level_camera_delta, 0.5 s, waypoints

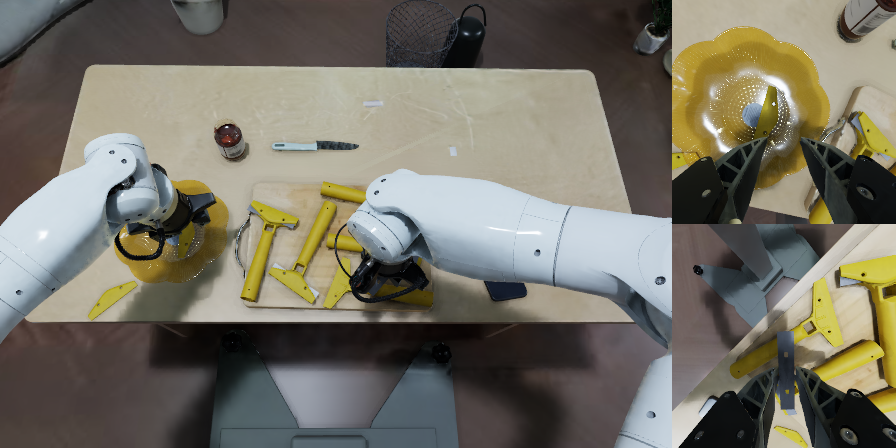R 103 760 224, 7 100 0, -75 6 66, 17. L -255 786 308, 6 99 12, 93 -10 36, 38. Camera 851, 2 93 38, 100 -2 0

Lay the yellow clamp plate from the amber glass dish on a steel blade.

R462508486497478499495 L480513508504519508501
